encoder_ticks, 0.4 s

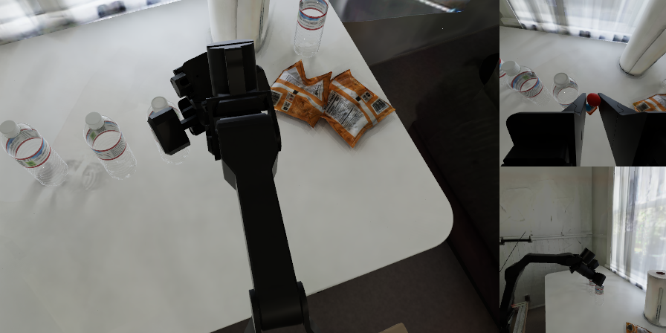R joints -12 111 104 -36 -17 -16, 534 -60 234, 75 15 -64, 20 -98 1, 12. Camera 141 8 815, 39 -16 -91, -36 -93 1
1913,3309,3237,1637,1851,1870,12

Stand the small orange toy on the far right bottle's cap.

2035,3307,3239,1655,2026,2029,8
